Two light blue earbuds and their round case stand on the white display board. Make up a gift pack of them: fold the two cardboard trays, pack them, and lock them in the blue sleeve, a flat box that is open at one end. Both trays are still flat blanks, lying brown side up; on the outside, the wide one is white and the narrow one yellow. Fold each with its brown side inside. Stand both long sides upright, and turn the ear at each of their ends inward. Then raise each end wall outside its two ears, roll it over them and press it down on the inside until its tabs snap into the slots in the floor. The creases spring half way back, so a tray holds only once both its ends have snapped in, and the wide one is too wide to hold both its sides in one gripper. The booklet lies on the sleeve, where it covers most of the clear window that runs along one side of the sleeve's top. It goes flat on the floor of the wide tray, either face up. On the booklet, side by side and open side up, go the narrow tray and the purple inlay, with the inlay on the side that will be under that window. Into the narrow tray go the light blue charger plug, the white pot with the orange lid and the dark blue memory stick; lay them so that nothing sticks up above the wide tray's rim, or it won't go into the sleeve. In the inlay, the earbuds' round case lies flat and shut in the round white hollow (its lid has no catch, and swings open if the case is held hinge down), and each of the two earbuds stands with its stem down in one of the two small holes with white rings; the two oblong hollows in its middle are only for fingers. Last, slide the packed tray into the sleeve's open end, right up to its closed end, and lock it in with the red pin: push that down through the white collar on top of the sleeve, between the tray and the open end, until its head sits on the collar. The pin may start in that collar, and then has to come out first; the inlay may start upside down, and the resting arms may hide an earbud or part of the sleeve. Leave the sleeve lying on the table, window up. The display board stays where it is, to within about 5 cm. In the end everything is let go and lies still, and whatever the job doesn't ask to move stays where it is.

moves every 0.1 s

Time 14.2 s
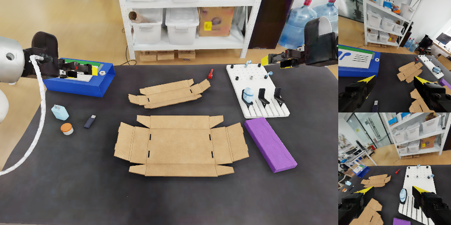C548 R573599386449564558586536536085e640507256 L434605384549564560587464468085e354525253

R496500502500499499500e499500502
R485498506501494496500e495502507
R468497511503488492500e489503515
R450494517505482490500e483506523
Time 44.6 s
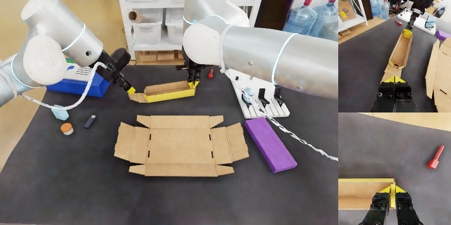C548 R519644412498600500597502523008e588564306 L462637397549586511553480418000e362572286

R499506496 L465494498492486499500
R499506496 L470503497492486499500
R499506496 L475512497493486498500
R499506496 L485519498494488498500
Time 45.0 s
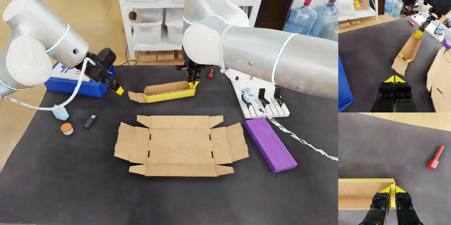C548 R519644412498600500597502523008e588564306 L453638396549586511568471433000e357571282

R499506497 L493521498494490499500
R499506497 L500519499494491499500
R499506497 L503518501495491499500
R499506496 L511512504494488497500
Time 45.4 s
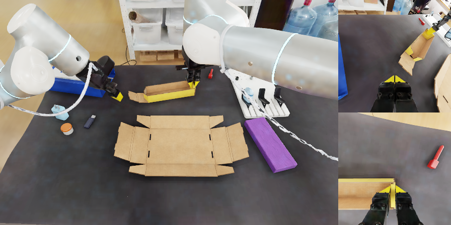C548 R519644412498600500597502523008e588564306 L452645396549587511575465444000e357573282

R499506496 L519505505492486496500
R499506496 L525500505492486495500
R499506497 L527497507493486495500
R499506497 L523497505492486496500
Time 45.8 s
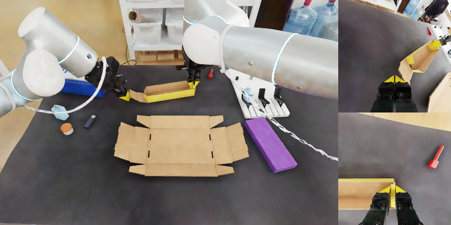C548 R519644412498600500597502523008e588564306 L460646397551585512583454470000e361575285

R499506497 L519497504492486496500
R498506496 L517496505492486496500
R498506496 L516496505492486496500
R499506496 L515496505492486496500
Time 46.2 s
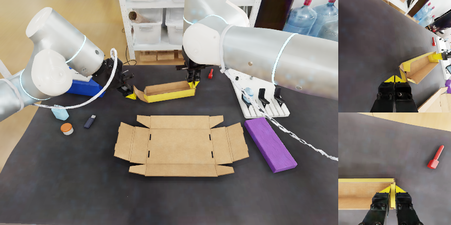C548 R519644412498600500597502523008e588564306 L465645399553584512585447492000e363575287

R499506496 L515496504492486497500
R498506496 L516494505492486496500
R498506496 L520492505492486495500
R499506496 L514490504495493497514
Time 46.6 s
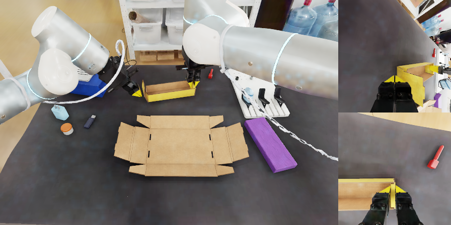C548 R519644412498600500597502523008e588564306 L471643400555582513580443519001e366575289

R499506496 L508489502499499499512
R499506496 L506490504501500500521
R498506496 L508493504501500500513
R498506496 L513495504500500503511
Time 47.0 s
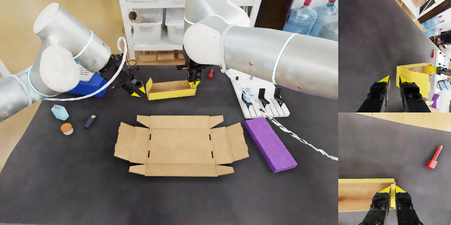C548 R519644413498600501597502522008e588564306 L472642401555583513580444520021e367574290

R496506495 L518495503499501506506
R495506495 L518493502500502505500
R493506494 L517495501499502508500
R488508491498498501492 L512501500497501514500
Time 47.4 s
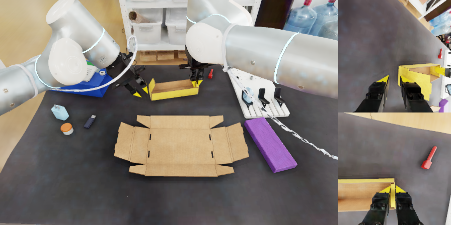C548 R522644414499600501598501521008e589564306 L473644401544589509587455522024e374569293

R487507491498498501492 L512498501499501510500
R488506492 L514494502500502510500
R487506492 L512499499498502513500
R486506491 L514496501499502509500
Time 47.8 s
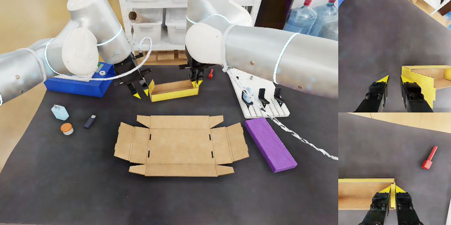C548 R522644414499600501598501521009e588564306 L473645401528596506593471523024e383563296

R487506492 L515495502499502510496
R487506491 L513499500497501513500
R487506492 L514498500497502517477
R488506492 L513497502497502518480
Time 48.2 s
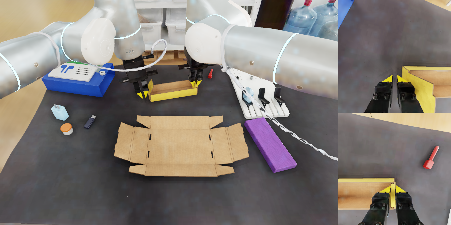C548 R521645413499600500598501522008e588564306 L473647400508600500597492523004e395559299

R490506493 L513497502499501511492
R493506494 L512495504501500503500
R491506493 L511496502
R491506493 L510497501
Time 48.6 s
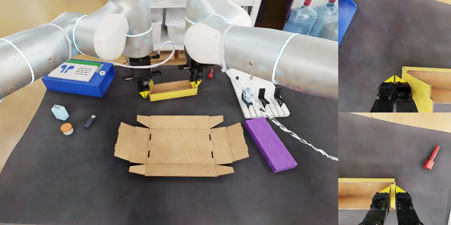C548 R521645413499600501598501522009e588564306 L473647401500600500597500524000e402557301

R491506493 L510497500
R491506492 L511497499
R491506492 L511497499
R491506493 L510497499
R491506493 L510497499
R491506492 L511497499
R491506492 L511497499
R491506493 L510497499
R491506493 L506495499502502493500
R491506492 L503493499503502489500
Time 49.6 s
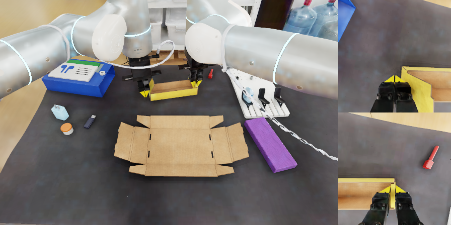C548 R521645413499600501598501522009e588564306 L474646402503600501597497523000e401557300

R489506492 L498493498502501489500
R489506492 L495494498502501491500
R491505493 L496496499501501494500
R492505494 L497496499502500490500
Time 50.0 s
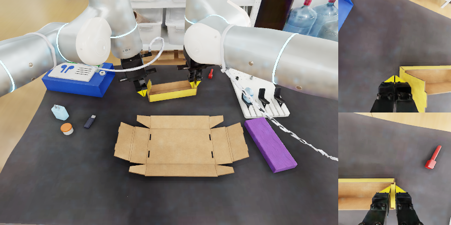C548 R520645413498600500598501522008e588564306 L473644401517599504596483521000e390559298

R493505494 L500495500504500484500
R493505494 L497496499504500480500
R493506494 L497497497503499480500
R493505494 L496498497503499480500
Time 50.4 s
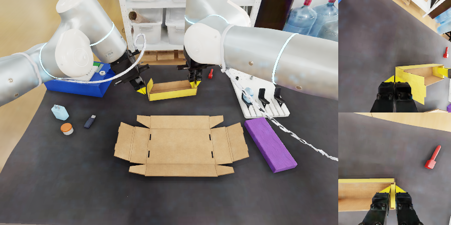C548 R520645413498600500598501522008e588564306 L474642402541591510589458519000e377566294

R493505494 L496498497503500480500
R493505494 L495501497501499488500
R493505494 L495503498500499496500
R494505494
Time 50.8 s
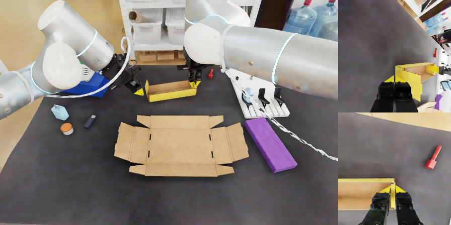C548 R520645413498600500598501522008e588564306 L473643401552584511582446519000e369572291

R494505495 L502496501
R494505495 L501497501
R494505495 L501497501
R494505495 L500498501
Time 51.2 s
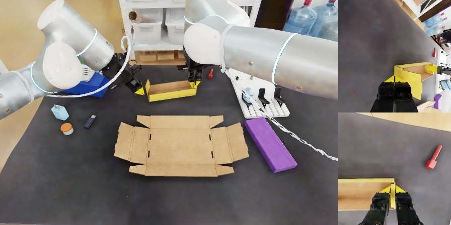C548 R520645413498600500597502522008e588564306 L473642401553584511582446518000e369572291

R494505495
R494505495
R494505495
R494505495
R495505495 L499498500500500498514
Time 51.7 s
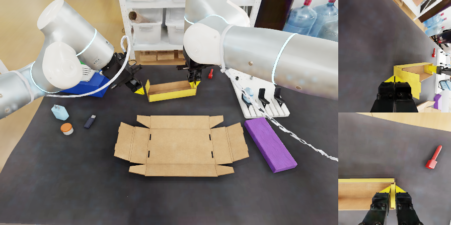C548 R520645413498600500597502522008e588564306 L473641401553584512582445518001e369572291

R495505495 L499495500501499496509
R495505495 L499494500500499497511
R495505495 L500494499
R495505495 L503494500500500499509
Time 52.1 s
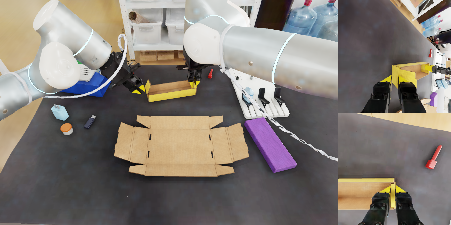C548 R520645413498600500597502522008e588564306 L473639401556582512580443518014e368573290

R495505495 L506494502500500499507
R495505495 L508498502500500500510
R495505495 L511501502500500500507
R495505495 L511504501499500504505
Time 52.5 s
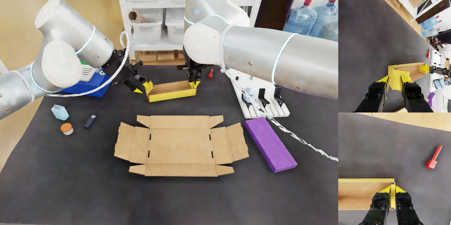C548 R520645413498600500597502522008e588564306 L475639402555582513580443519025e370573291

R495505495 L509507501498500506500
R495505495 L508505501499501506500
R495505495 L506504501498501507500
R495505495 L503507500497500510500
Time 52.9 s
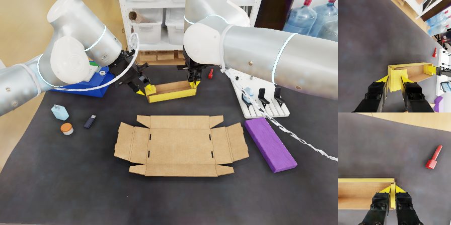C548 R520645413498600500597502522008e588564306 L477641402548587510585451520026e375570293

R495505495 L503504502499500508500
R495506495 L504502502499500508500
R495506495 L502505500498500509500
R495505495 L503504501498501508500
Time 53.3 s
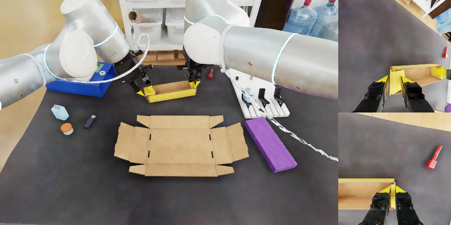C548 R520645413498600500597502522008e588564306 L477643402539592509589460521026e380566295

R495505495 L503502501499500504500
R495505495 L502502501
R495505495
R495506495
R495506495
R495505495
R495505495
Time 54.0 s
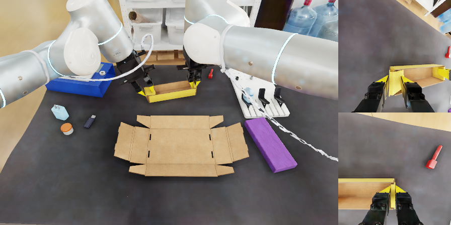C548 R520645413498600500597502522008e588564306 L478643402535593508591464521027e383565296

R495505495
R495505495
R495506495 L500501500499500506500
R495506495 L500503500497500512500
R495505495 L502502501497501515495
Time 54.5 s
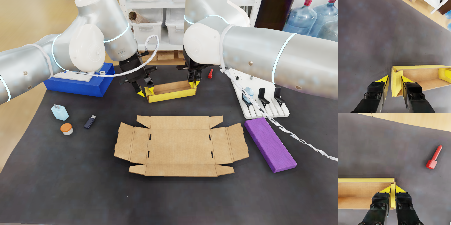C548 R520645413498600500597502522008e588564306 L477644402526597505594474522027e388562298

R495505495 L503502501498501515495
R495505495 L502503501497501517474
R495505495 L501503501496501519476
R497506496 L503500503498500512489
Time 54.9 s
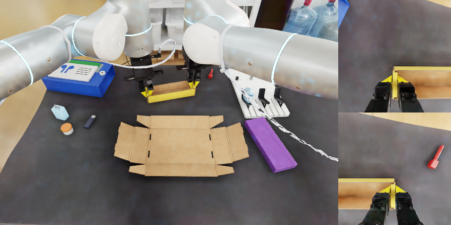C548 R519645412498600500597502522008e588564306 L476646401503600500597497522009e401558301

R498505496 L504499504501500504492
R497505496 L502499502501500500492
R496505496 L502500501500500499492
R496505495
R496505495
R496505495
R496505495
R496505495
R496505495
R496505495
R496505495
R496505495499499500519 L501499501500500500516
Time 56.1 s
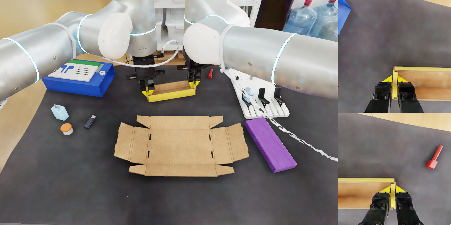C548 R519645413498600500597502522010e588564306 L477646402501600500597499522010e404557301

R496505495499499500519 L501499500500500500516
R497505496499499500515 L502499500500500500513
R498502499
hold
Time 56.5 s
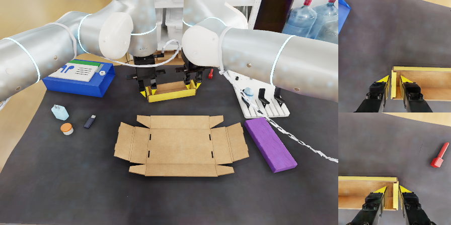C548 R518646411498600499597502523026e587565306 L477646402501600500597499522023e405557301

hold
hold
R500479500 L500482500
R500459500 L500465500
R497455500501494505533 L502459500504508497500
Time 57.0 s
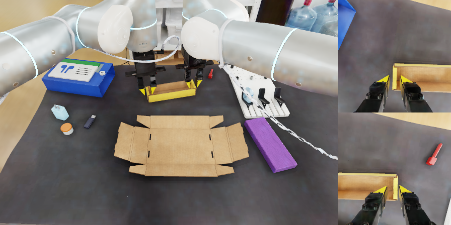C548 R518639410498600498597502526032e588562305 L477640401502600500598499520023e404554300

R497463498501488510533 L504464498508515494500
R500479489500486512521 L503478487508517494500
R501487483499486511500 L502487479507518494500
R501491479498485511500 L503493475506518495500
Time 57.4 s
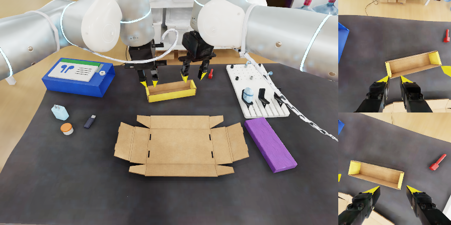C548 R517631406484599496588516545059e599558304 L481630397511599510599489495023e393549296

R498492478499485511500 L503496473506518495500
R499494478499485511500 L504499473506518494500
R499495477499485511500 L504501473506518494500
R499496478499486511500 L504502473506518495500
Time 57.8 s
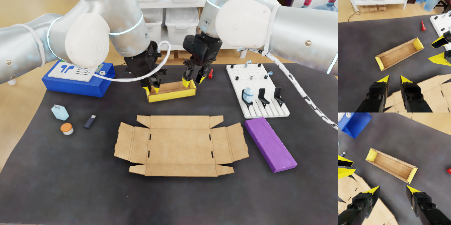C548 R516630397471595490572529563059e610559303 L484629388522596515593484467023e382549292

R499496478498485511500 L505502472506518495500
R499496479498485511500 L506502473506518494500
R499496480499486511500 L505503473506517494500
R499496479499486511500 L504504473506517494500
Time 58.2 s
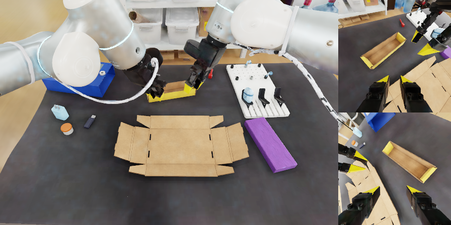C548 R515629389461590480551539576059e618562302 L488629379534593517580482442023e373551288

R499496478498486511500 L505503473506518494500
R498496479498486511500 L506502473506517494500
R498496480499486511500 L506502473506517494500
R497497479499485511500 L507503473506518494500
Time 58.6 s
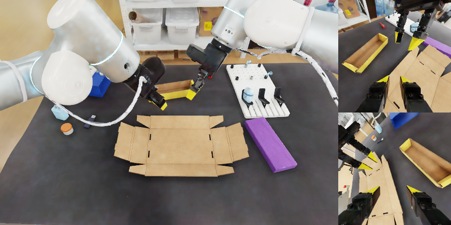C548 R514628380453583470527546584059e623566301 L492629370545588516560484422023e365556284

R497498478498485511500 L506503474506517494500
R496498479498486511500 L507503474505517494500
R497498481498486511500 L507502473505517494500
R498498489499492506500 L508502474506517494476
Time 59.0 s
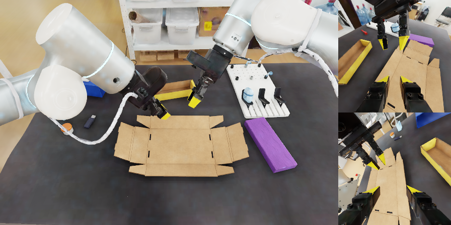C548 R513628372450576458504550587059e625570301 L494629362554583512540488409023e360562282

R499498498 L508503474506518494476
R499498500 L505503483503510496489
L504503486502508496500
L506502485504511496500
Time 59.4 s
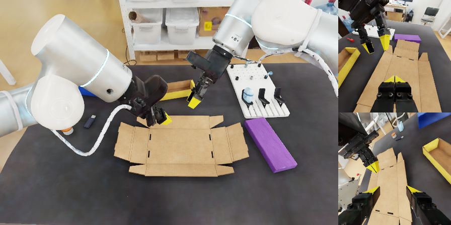C548 R513628371450575457502550586059e625571301 L497629354561579506518494402000e356568281

L506503484503510496500
L504503489501506497500
L502504492501505497500
L502504493502506498500
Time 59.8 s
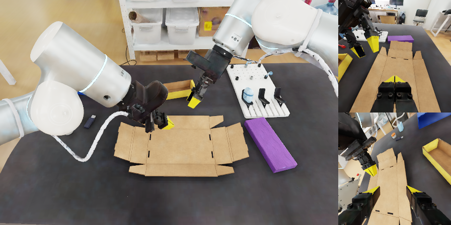C548 R513627371450575458502550587059e625571301 L499630350564577503508497400000e355572280

L502506493501505498500
L502504494501504498500
L502504494501504498500
L502504494501505498500
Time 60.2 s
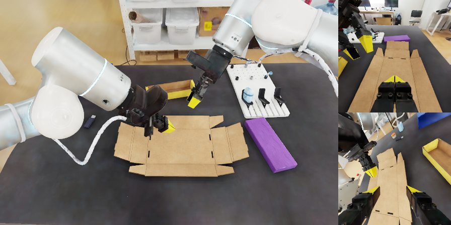C548 R513627371450575458502550587059e625571301 L499632348566575500501499400000e354575280

L502505494501505498500
L501504496501503499500
L501502497
L501500498
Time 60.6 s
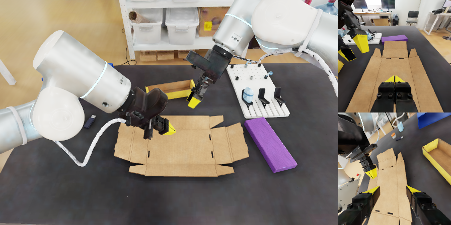C548 R513627372450575458502550587059e625571301 L500633347567574499498500400000e354578280

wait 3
R501507500 L501515499
R501513500 L501530500
R501518500 L501539500
R500517498 L500533501
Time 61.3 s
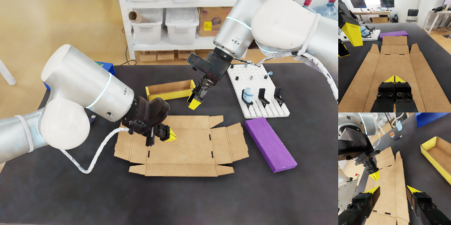C548 R514631372449575458502550587059e625573301 L501642347567575499497501400000e354582280

R499520498 L500521501
R499521498 L499512501
R499522497 L499508501
R499516497 L499505501
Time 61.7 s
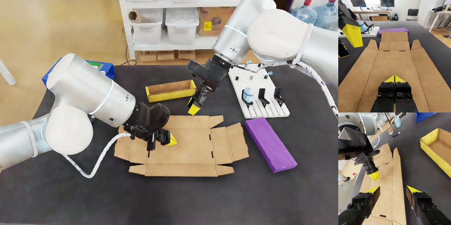C548 R514637372449575458502550587059e625575301 L501646347567574498497500400000e355585281

R499513498 L499505502
R499511499 L498504502
R499512498 L498505502
R499511498 L498504502
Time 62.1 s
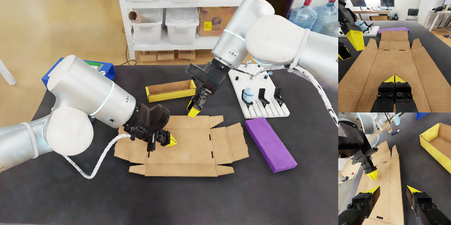C548 R514640372449575458502550587059e625577301 L501647347567574498497500400000e355586281

R499510498 L499504502
R499510498 L499504502
R499510498 L499504501
R499510498 L498504501
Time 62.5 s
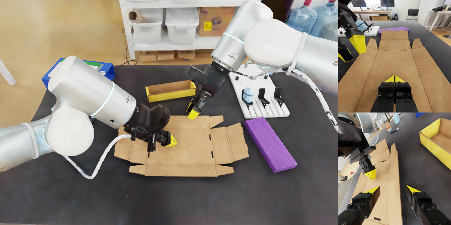C548 R514642372449575458502550587059e625578301 L501648347567574499497500400000e355586281

R499507498 L498504501
R499505498 L498504501
R499503499 L498504501
R499503499 L498504501
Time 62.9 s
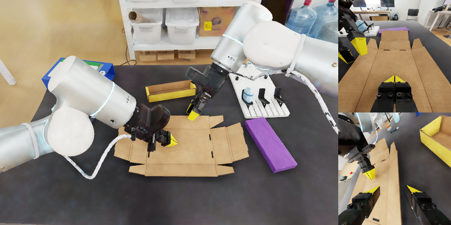C548 R513643372449575458502550587059e625578301 L501648347567574499497500400000e355586281

R499502499 L498504501
L497504501
L497504501
L498504501
L498504501
R500502500 L497505501
R499504499500499501500 L497506501
R499503493 L497506501
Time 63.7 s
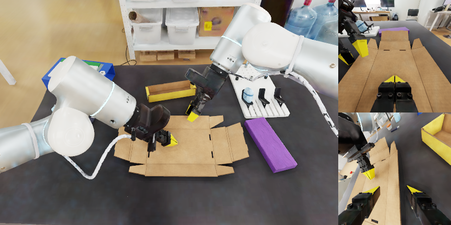C548 R513644372449575458501550587059e625579301 L501648347567574499497501400000e355586281

R500502487 L497506501
R501500483 L497506501
R502500483501499499500 L497506501
R502493481507499499500 L497506500
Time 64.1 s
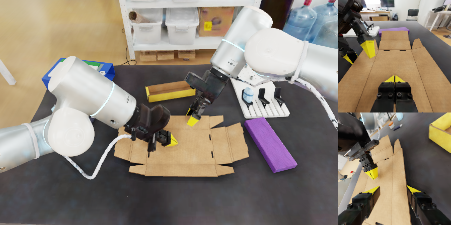C548 R512644367449576459501548588059e630578299 L501648347567574499497501400000e355587281

R502486478511500500500 L497506500
R503474482514499500500 L497506501
R503466490516498499500 L497506500
R501472496512499499500 L497506500
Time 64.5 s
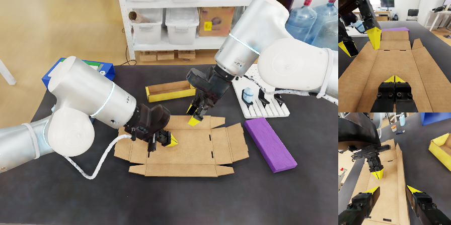C548 R513635364450583474501530595060e640572294 L501648347567574499497501400000e355587281

R500485482512499500500 L497506500
R501498468514500500500 L497506500
R503504465509498499500 L497506500
R504507462509498498500 L497506500
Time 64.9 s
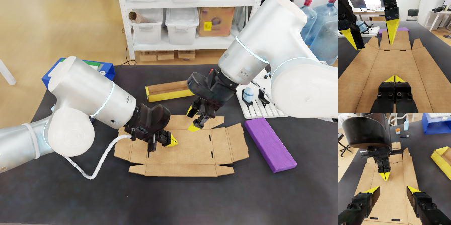C548 R512633356449585489502514599060e648568289 L501648347567574499497501400000e355587281

R503505465513500499500 L497506500
R503505465509498499500 L497506500
R504509462508498499500 L497506500
R504505465513500499500 L497506501
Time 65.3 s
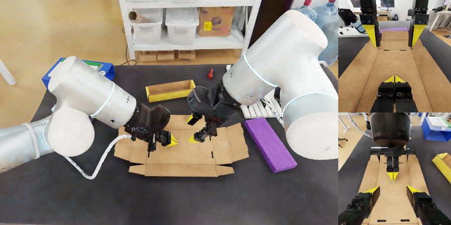C548 R512632346449586504502497600060e655565283 L501648347567574499497501400000e355587281

R504506466509499499500 L497506500
R504509463508498498500 L497506500
R504506465512500499500 L497506500
R503506467510499499500 L497506500
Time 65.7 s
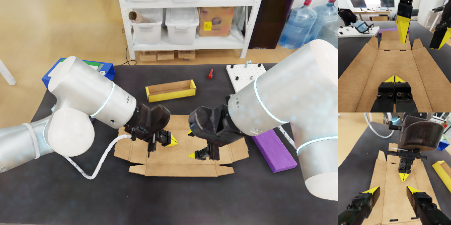C548 R511633334450584518501480598060e660563278 L501648347567574499497501400000e355587281

R505510466509499499500 L497506500
R504507466512500499500 L497506500
R503507469508499499500 L497506500
R504516482507500499500 L497506500
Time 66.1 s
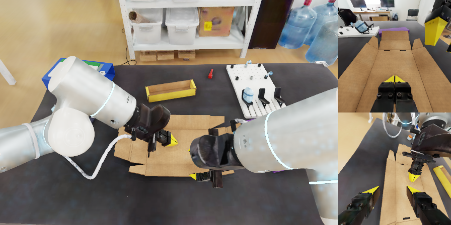C548 R512634323450581531501465594060e664565274 L501648347567574499497501400000e355587281

R504521496511501500500 L497506500
R503529495511500500500 L497506500
R503531496510501500500 L497506500
R502523500505501500500 L497506500
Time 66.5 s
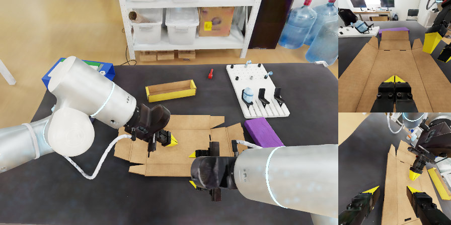C548 R512642322450575544501450586060e666574273 L501648347567574499497501400000e355587281

R502515501 L497506500
R502506509 L497506500
R500501511 L497506500
R501500514497500500500 L497506500
